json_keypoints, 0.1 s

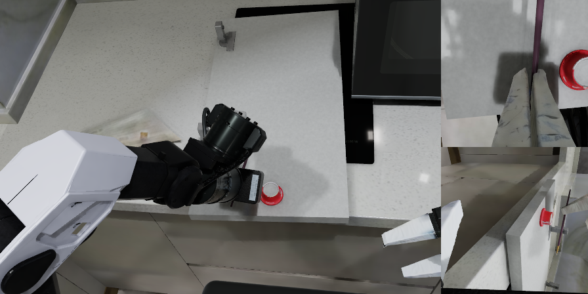R 233 -88 57, -20 92 -35, 9 37 93, 100. L 334 154 69, 49 -8 -87, -14 -99 1, 4. Camera -13 12 696, 54 24 -81, 14 -97 -19
{"right": {"points": [256.7, -198.4, 98.7, 227.6, -110.5, 1.5, 238.2, -66.2, 113.0]}, "left": {"points": [275.9, 163.5, 173.3, 332.5, 142.0, 69.1, 336.0, 166.2, 68.8]}}

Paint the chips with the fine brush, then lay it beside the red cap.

{"right": {"points": [256.6, -198.4, 98.7, 227.4, -110.5, 1.3, 238.3, -66.1, 113.2]}, "left": {"points": [283.5, 163.3, 160.2, 340.5, 144.7, 55.8, 343.2, 164.5, 55.7]}}
